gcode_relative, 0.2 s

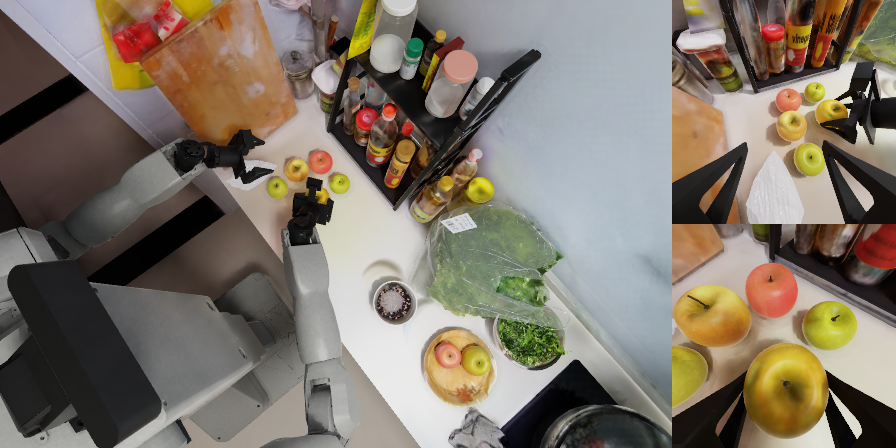R 505 192 36, 56 43 -71, 61 -79 0, 72. L 445 347 153, 76 -29 -58, -36 -93 -1, 89. Camera 341 -112 1110, 14 18 -97, 79 -62 0

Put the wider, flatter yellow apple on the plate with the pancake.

T1 G91 G1 X0.3 Y-2.0 Z12.3 A-0.3 B0.0 C-0.2 S31.2
T2 G91 G1 X0.0 Y0.0 Z0.0 A0.0 B0.0 C0.0 S88.8
